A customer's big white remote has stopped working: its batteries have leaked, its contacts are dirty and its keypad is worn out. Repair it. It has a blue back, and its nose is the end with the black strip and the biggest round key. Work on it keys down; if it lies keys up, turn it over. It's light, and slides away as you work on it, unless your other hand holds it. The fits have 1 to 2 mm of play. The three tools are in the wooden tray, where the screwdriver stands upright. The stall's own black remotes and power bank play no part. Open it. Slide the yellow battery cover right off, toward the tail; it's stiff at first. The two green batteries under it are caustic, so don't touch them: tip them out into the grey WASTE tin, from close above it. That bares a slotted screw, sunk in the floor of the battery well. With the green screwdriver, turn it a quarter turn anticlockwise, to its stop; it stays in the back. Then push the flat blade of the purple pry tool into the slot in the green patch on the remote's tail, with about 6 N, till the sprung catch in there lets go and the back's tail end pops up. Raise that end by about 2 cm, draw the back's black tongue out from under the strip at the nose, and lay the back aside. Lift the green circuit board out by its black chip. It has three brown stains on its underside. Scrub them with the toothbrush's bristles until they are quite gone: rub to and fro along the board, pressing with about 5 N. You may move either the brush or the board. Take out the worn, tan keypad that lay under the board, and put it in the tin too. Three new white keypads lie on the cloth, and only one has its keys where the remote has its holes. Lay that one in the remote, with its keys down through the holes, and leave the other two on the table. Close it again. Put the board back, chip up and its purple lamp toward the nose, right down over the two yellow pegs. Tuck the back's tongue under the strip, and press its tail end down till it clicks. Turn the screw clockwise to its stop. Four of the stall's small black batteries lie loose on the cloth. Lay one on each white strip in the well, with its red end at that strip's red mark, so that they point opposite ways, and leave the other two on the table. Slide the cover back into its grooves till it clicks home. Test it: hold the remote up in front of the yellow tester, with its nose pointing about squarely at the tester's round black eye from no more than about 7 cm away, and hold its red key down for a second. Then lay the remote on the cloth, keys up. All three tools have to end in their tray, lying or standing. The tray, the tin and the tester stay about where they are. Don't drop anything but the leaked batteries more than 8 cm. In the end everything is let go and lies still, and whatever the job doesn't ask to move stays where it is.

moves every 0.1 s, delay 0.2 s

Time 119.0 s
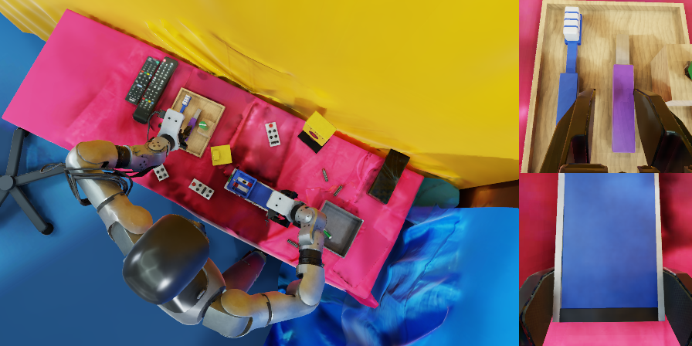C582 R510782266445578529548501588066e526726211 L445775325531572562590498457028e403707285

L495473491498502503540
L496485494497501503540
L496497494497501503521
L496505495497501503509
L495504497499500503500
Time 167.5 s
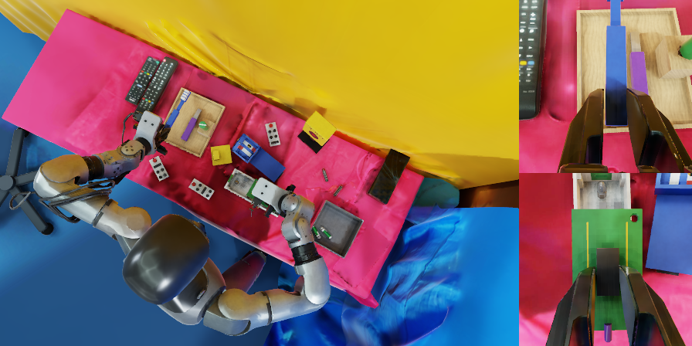C582 R504761270451583527551502586015e530716214 L436762318539569560585497448016e394694272

R498493499505500508490 L513491488501510496490
R499495499505501508490 L513491488501510496490
R499495499505501508490 L512491488500510496490
R499495498505501508490 L513491489501510496490
R499495499506501508490 L512491488501510496490
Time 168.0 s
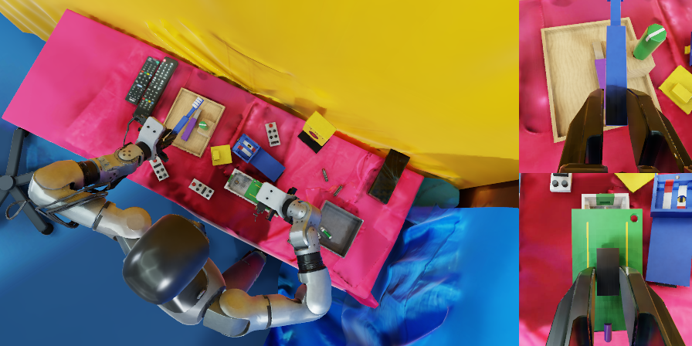C582 R502758269442574533551502586015e530717209 L442757313552565555576493436016e392693269

R499495499506500509490 L513491488501510496490
R499496499505500508490 L512491489501509496490
R499495498506501509490 L513492489501511495490
R499495497507501511490 L513493488501512494490
R499494497508501512490 L513493488502513493490
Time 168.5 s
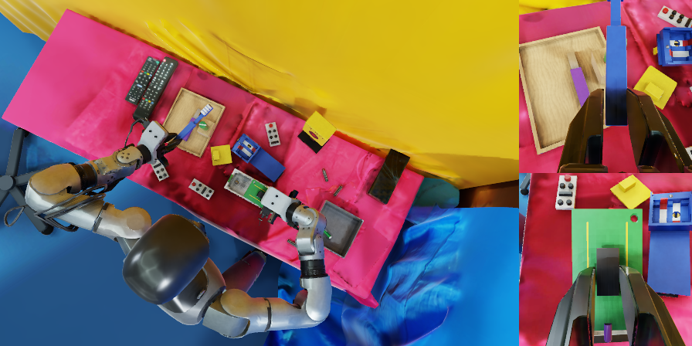C582 R502757268434564538551501586015e530719205 L447754308563562548566490426016e392692267

R499495499506501509490 L508496491501509495490e503497504
R498494498507500511490 L508497491501511494490e504498507
R497494497508500513490 L513495490502514491490
R498494497508501513490 L514492493503514491490
R498493498509501514490 L511497490502514491490
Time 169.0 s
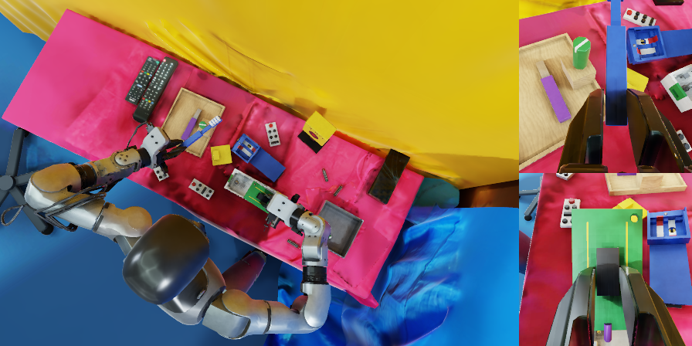C582 R502755267425549545552502585015e528722201 L452751303576554536550486415016e392691268

R498492497510501516490 L511499489501516490490
R498494497508501513490 L508500491501513492490
R499493497508501513490 L506500492502512493490
R498493496509501514490 L508499490502514491490
R498495496508501513490 L508500490501513492490
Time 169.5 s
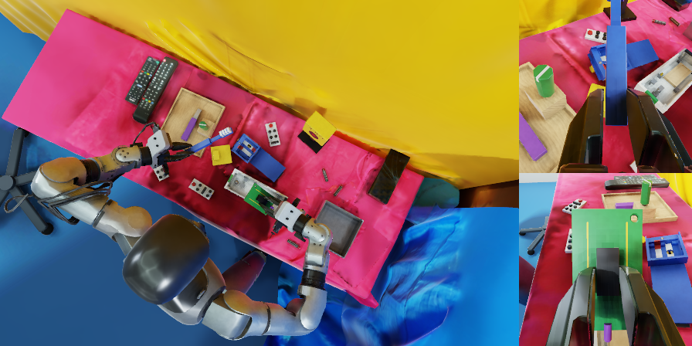C582 R501753266419531550553501585015e526727199 L456750300587544522532483407016e394694273

R499495496508501512490 L507500491502511493490
R499495496507501512490 L508500491503511493490
R498495496507501513490 L510500489503512493490
R499497497505501509490 L505500494503508495490
R499497497504501507490 L504500494503506496490
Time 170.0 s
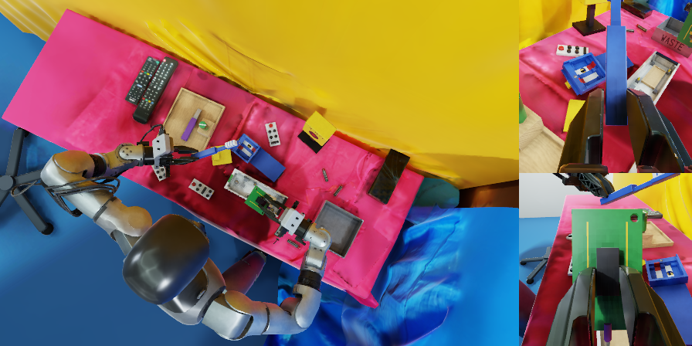C582 R500751265416510554554501584015e523732198 L460750295594533505511484402016e396698278

R499498496504500507490 L505500493503506496490
R498498496504500508490 L507500492503507496490
R498499497504501508490 L506500493503506497490
R499499497503501507490e499501501 L505501494503506497490
R498499497503500507490e500500501 L505501494502505497490
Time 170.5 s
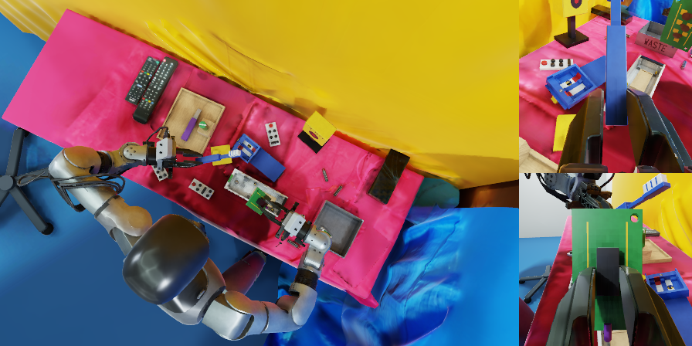C582 R500749264416497554554501584015e520734199 L463750292596526496499488401016e399701281

R497501496501499505490 L504500497501504498490
R497502497500500503490 L503500497502503498490
R497502498 L503500497502503498490
R497502498 L504499496502503497490
R498502498 L504499497502503498490
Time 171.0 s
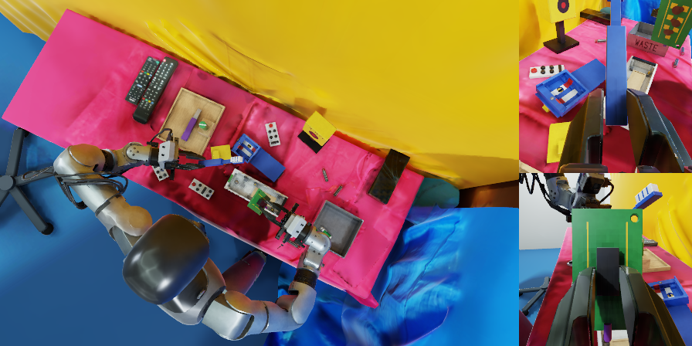C582 R501748264417491555555501583015e520734200 L465750290597524490492491401016e400703283

R498502498 L504499497502503498490
R498503498 L504500497502503498490
R498503498 L504499497502503497490
R498503498e504496501 L504500497502502498490
R498503498e504495501 L504499498502502498490
